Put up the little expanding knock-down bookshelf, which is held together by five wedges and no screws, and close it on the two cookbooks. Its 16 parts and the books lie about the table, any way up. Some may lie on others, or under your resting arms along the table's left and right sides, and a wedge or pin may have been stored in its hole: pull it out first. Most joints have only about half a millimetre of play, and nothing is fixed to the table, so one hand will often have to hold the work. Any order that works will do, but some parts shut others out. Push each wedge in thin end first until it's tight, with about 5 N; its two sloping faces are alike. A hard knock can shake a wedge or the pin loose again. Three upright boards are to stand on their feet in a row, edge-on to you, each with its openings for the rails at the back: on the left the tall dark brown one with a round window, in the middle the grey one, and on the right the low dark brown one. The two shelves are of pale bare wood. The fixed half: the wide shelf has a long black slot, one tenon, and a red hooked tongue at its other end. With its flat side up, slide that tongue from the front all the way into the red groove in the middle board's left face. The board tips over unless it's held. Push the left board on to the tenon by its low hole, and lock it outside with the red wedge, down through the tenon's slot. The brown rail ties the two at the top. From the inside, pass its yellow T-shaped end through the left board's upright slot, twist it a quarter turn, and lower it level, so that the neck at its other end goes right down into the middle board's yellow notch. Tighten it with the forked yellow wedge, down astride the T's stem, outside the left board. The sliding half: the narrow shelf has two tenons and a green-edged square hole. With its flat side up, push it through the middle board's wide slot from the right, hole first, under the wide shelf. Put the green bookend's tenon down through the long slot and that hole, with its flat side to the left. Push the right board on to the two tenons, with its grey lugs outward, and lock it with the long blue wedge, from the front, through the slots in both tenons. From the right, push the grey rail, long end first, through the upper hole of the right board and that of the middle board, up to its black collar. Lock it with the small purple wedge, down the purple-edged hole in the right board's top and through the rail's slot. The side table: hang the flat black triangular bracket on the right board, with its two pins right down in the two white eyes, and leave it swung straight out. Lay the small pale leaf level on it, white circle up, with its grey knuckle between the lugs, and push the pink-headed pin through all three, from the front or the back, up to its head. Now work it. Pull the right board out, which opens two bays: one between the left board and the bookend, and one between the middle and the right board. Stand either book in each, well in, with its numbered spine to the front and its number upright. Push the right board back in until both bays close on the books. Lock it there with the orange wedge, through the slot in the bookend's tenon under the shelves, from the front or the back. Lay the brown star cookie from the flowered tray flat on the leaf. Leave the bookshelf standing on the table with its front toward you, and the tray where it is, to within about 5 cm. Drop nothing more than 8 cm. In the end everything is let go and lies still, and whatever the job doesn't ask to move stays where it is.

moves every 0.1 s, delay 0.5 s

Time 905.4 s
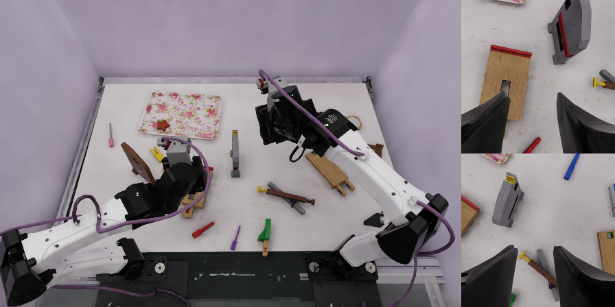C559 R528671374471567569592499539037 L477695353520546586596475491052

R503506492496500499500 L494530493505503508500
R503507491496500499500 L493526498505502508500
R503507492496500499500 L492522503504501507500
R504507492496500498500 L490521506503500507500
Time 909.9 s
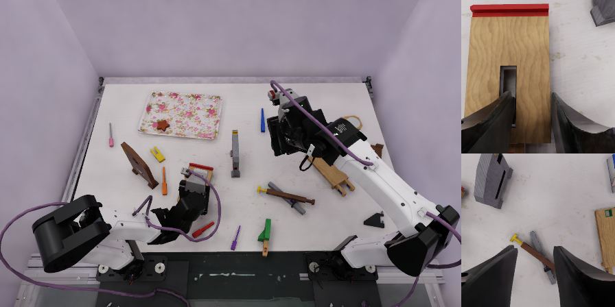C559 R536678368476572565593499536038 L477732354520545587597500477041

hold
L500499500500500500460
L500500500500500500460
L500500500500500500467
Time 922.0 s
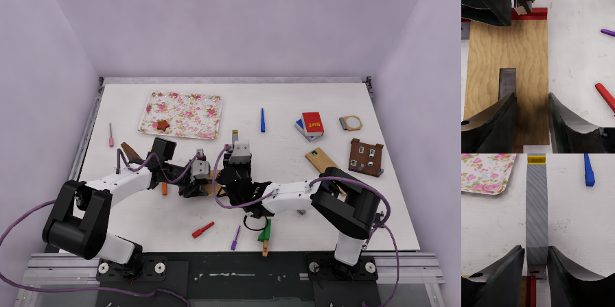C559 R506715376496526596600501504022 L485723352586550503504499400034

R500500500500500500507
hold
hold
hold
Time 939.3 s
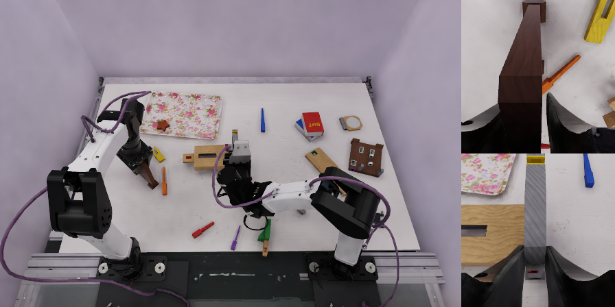C559 R506715377496526597600501504018 L430716368479596517564500577031

L498505505
L498505504
L499503503
L501501502
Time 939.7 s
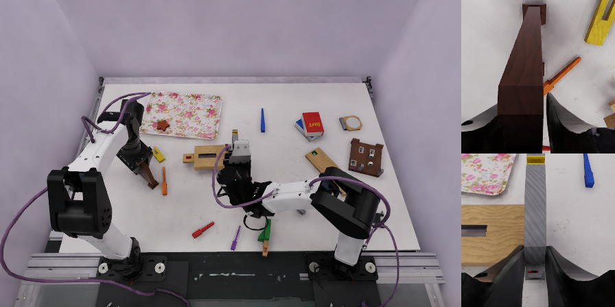C559 R506715377496526597600501504018 L430716368479596518564500576031

hold
hold
hold
L500500500499499500470
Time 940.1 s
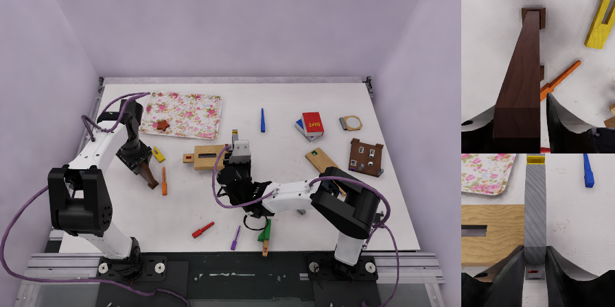C559 R506715377496526597600501504018 L429717369480596518565500576031

L500500500499499500470
L500500500500499500481
L500499500500499500487
L500499500500499500487
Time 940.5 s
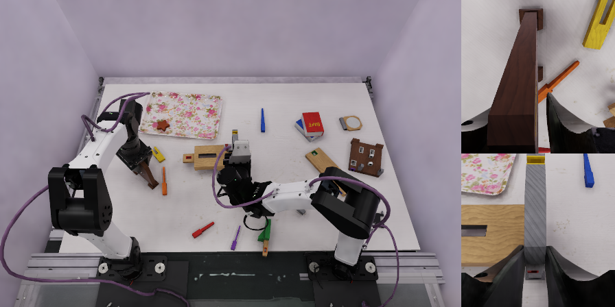C559 R506715377496526597600501504018 L429717369481596518565499576031

L500499500500499500487
hold
hold
hold
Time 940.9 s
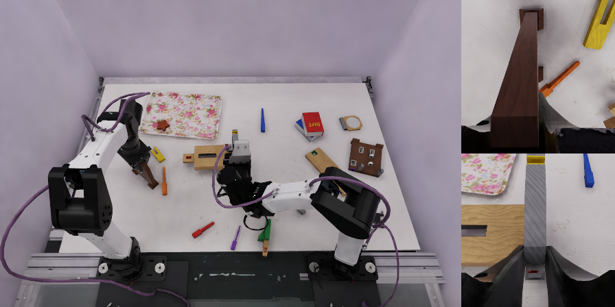C559 R506715377496526597600501504018 L429717369481596518565499576014

hold
L500487495497501500490
L500475489495502500490
L502463495496507500490
L504455503500512499490
L508462510502520499490
L512474512502526499490
L516487511501530499490
L518492513501532500490
L519493515502532500490
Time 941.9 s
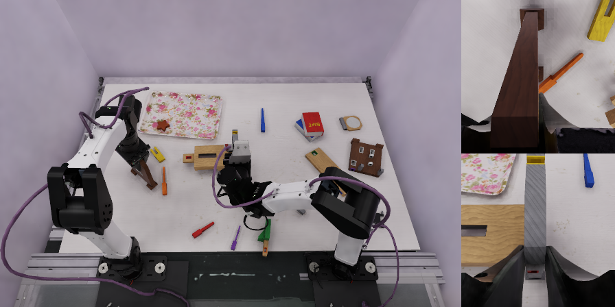C559 R506715377496526597600501504018 L429710369481597515567501574014

L519492518504532500490
L519492520505532499490
L520493521506532499490
L523495524508531499490
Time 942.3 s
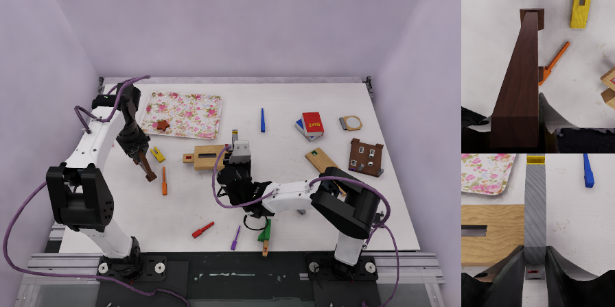C559 R506715377496526597600501504018 L431706371485597518579501561014

L526497526509530499490
L532503525509525499490
L535506523509520498490
L532506520509514498490
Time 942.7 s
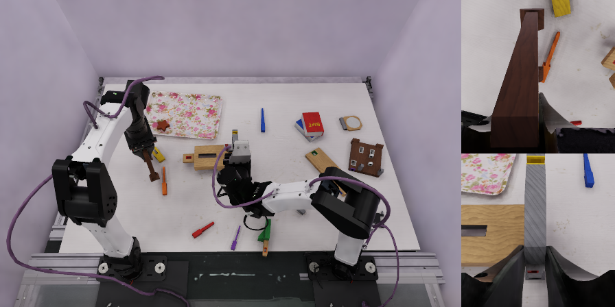C559 R506715377496526597600501504018 L436706374490598519592502538014

L528506515507509498490
L522507510506506499490
L518509505504504499490
L513507504503503499490
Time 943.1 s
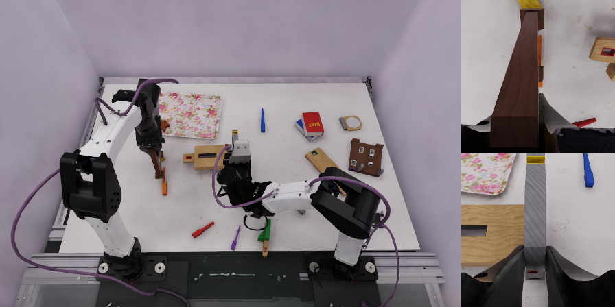C559 R506715377496526597600501504018 L444710378496598522599501513014

L512506503503501499490
L511505505503501499490
L512505504503501499490
L512506503503501499490
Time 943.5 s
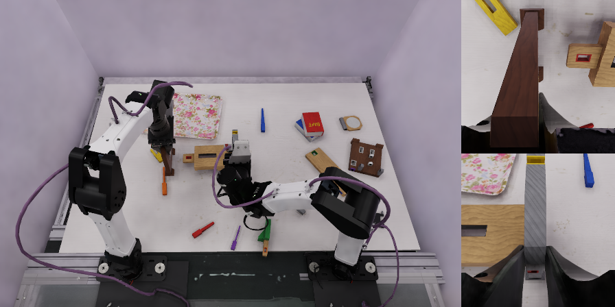C559 R506715377496526597600501504018 L450712380498597525600500507014

L512506502503501499490
L511506502
L510504503503501499490
L507502504503501499490
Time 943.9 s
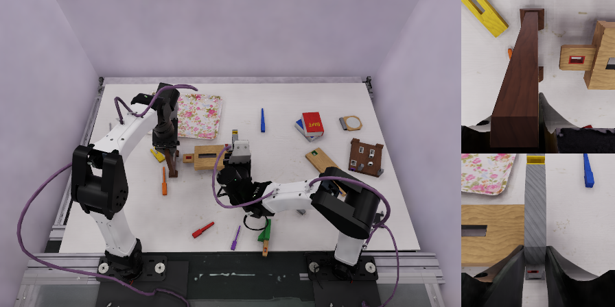C559 R506715377496526597600501504018 L452714380499597524600500505014

L505501504503500499490
L504500504503500499490
L504499504503500499490
L504499504503501500490
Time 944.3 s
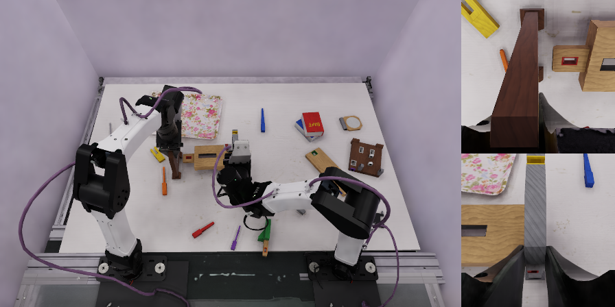C559 R506715377496526597600501504018 L455716380499597524600500504014

L504499503503501500490
L503499502
hold
L499498501
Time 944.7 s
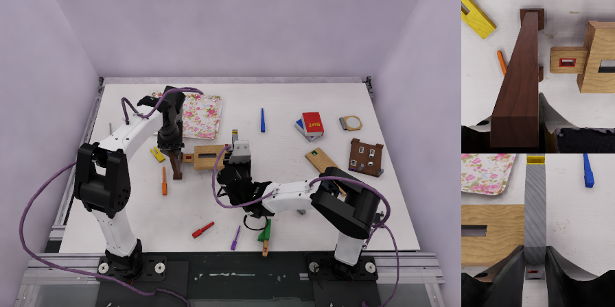C559 R506715377496526597600501504018 L455716380500597524600499505014

L498497501
L498497500
L498498500
L499498499
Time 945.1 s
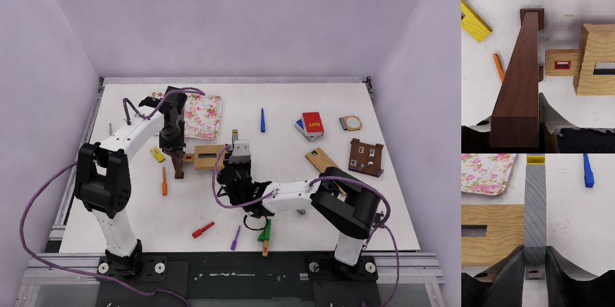C559 R506715377496526597600501504018 L457717381500597525600499504014

L499498499
L500497500
L500497500
L500497500
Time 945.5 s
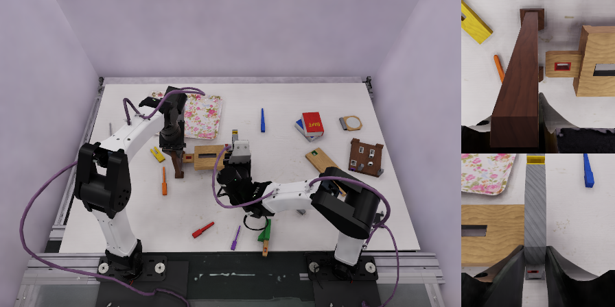C559 R506715377496526597600501504018 L457717381500597526600499504014

R502499500500500502490 L500497500
R503498501500500504490 L500497500
R503498501500500504490 L500498500
R500498501500500504490
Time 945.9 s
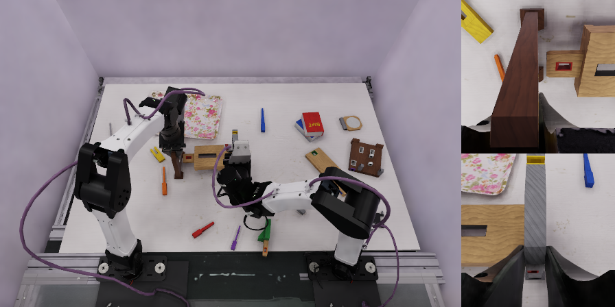C559 R506715377496526597600501504018 L456717381499597526600500504014

R498498502500500504490
R497498502500500504490
R497498502500500504490
R497498502500500504490
R497498502500500504490
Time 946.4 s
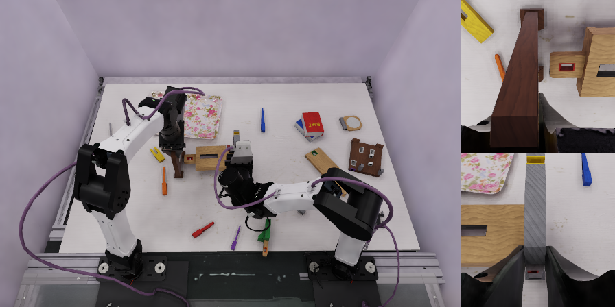C559 R507715376496526596600501504018 L456716381500596526600499504014

R497498502500499504490
R497498502500499503490
R497498502500499503490
R496498502
R496498502
R496499502
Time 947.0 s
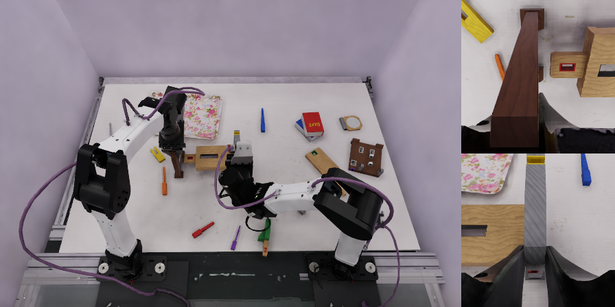C559 R507715376496526596600501503018 L456716381500596526600499504014

R496498501
R499498501
R501498500500500502490
hold
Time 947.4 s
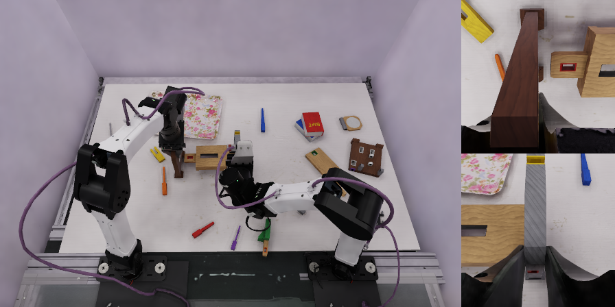C559 R507715376497526596600502503018 L456716381500596526600499504014

hold
hold
hold
L503500500
L506501501500500501490
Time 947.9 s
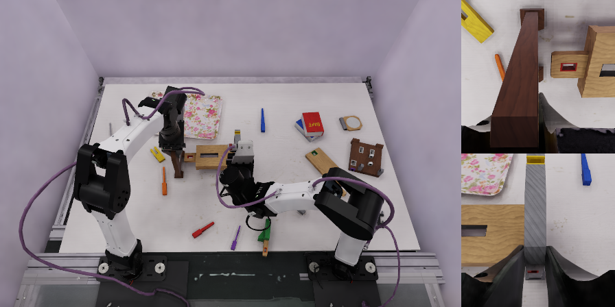C559 R508714376496526596600504503018 L456716381500596526600499504014

L508501501
L510501501
L509501502
L505501503
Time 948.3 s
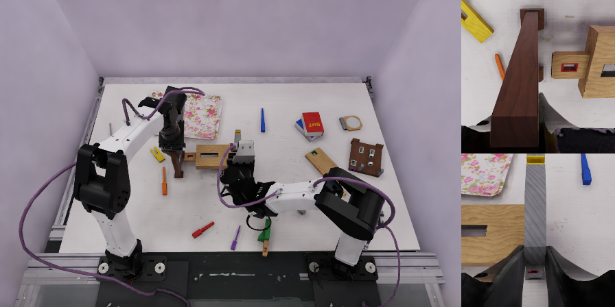C559 R508714376496526596600505503018 L457716381500596526600499504014

L502501504
L501501505
L501501505
L501501505
L501501504
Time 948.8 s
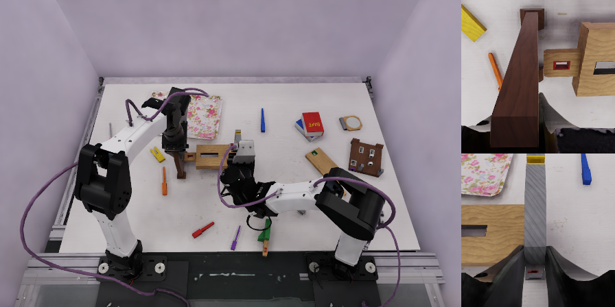C559 R508714376496526596600505503018 L459716380500596527600499502014

L501501503
hold
hold
hold
hold
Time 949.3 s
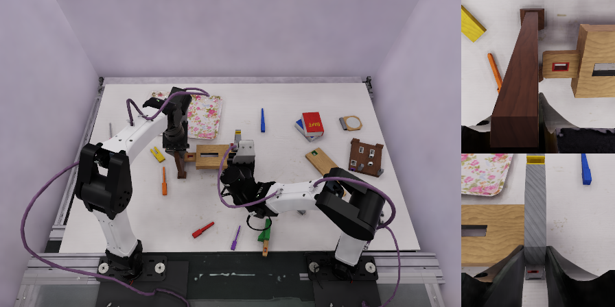C559 R508714376496526596600505503018 L459716381499596527600500503014

hold
L501499499
L501499499500500501490
L502499499
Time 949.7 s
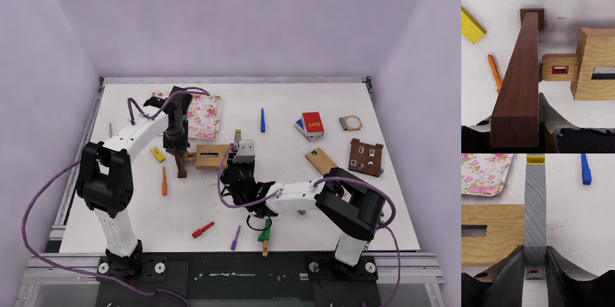C559 R508714376496526596600505503018 L460716381499596526600500504014

hold
L502500500
L502501500
L502501500
L503500500
L505500500
L507500501
L506500500
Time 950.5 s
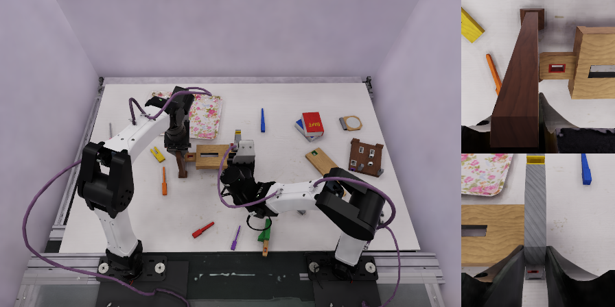C559 R508714376496526596600505503018 L460716381498596527600501504014

L503500500
hold
hold
hold
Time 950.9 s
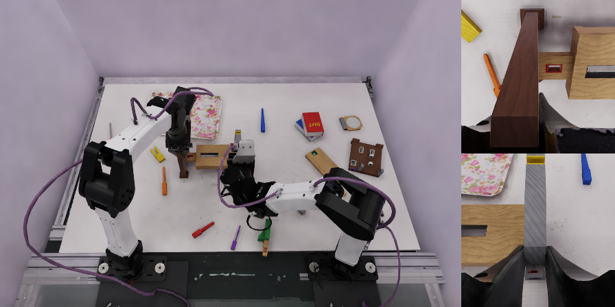C559 R508714376496526596600505503018 L461716381498596527600501504014

L504500500
L508500500
L513501500
L516501500
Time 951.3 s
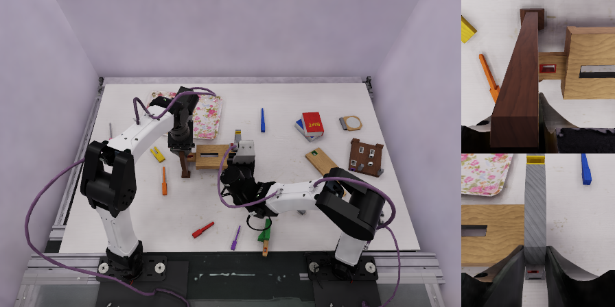C559 R508714376496526596600505503018 L463716381498596527600501504014

L512501500
L509500500
L507500500
L508500500
L507500500
L507500500
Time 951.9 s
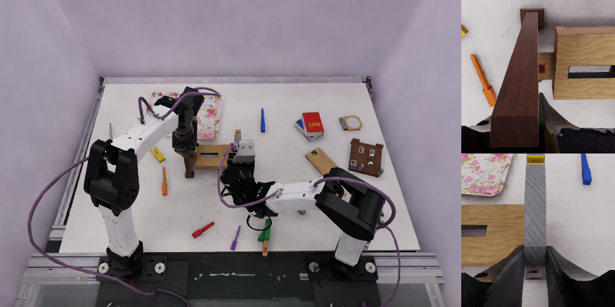C559 R508714376496526596600505503018 L467716381498596527600501503014

L507500500
L505500500
L504500500
L503500500
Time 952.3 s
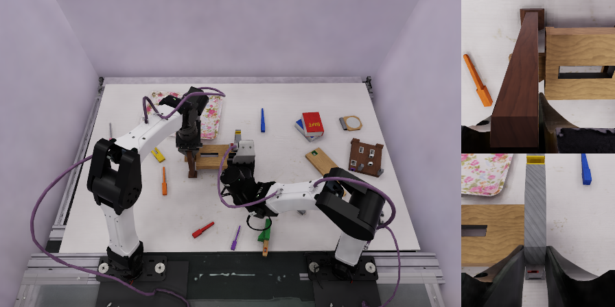C559 R508714376496526596600505503018 L469716381498596527600501504014

L503500500
L503500500
L503500500
L503500500
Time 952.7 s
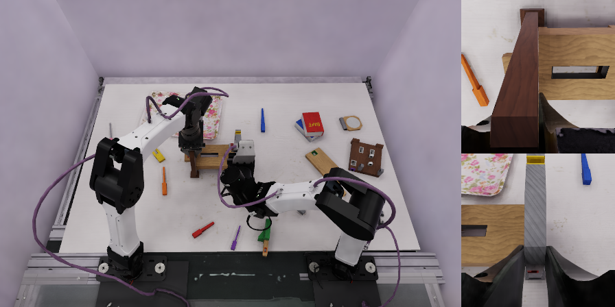C559 R508714376496526596600505503018 L471716381497596526600502504014

L503500500
L502500500
L502500500
L502500500
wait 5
R501500500500501500525 L501500500500501500537
R502501500500501500525 L500500499499501500537
R503499496500501499522 L500496497499501500533
R505501492 L496492495
R505501487499502497500 L494487494
R506501482498501496500 L494482492498500502500
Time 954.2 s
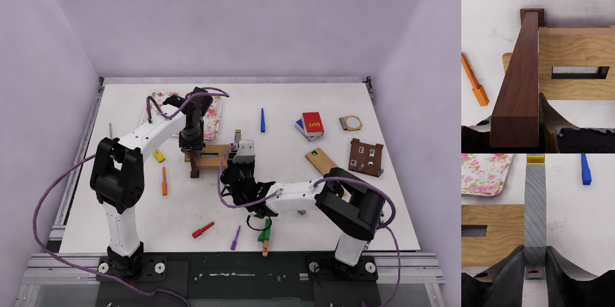C559 R508714376496526596600504503019 L471717381497596527600502504015

R506500476497501495500 L495473491
R507498471497501495500 L496466490499500502500
R514502464493502490500 L492462483496500503500
R522507459489504484500 L487462476493500504500
